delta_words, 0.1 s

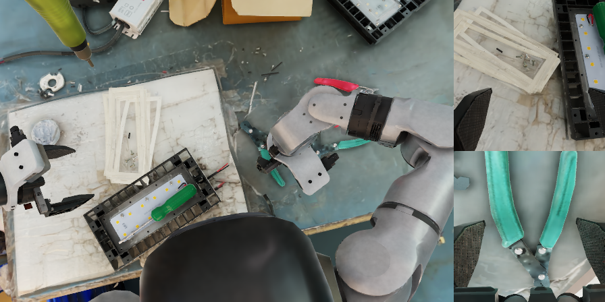R 99 658 131, 0 100 -2, -80 -1 -59, 72. L -239 570 84, 68 68 28, 48 -11 -87, 82. Camera 663, 0 98 21, 100 0 0

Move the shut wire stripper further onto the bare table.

R right 1 down 7 away 1 tipaway 0 open 1 L right 0 tipaway 0 open 1
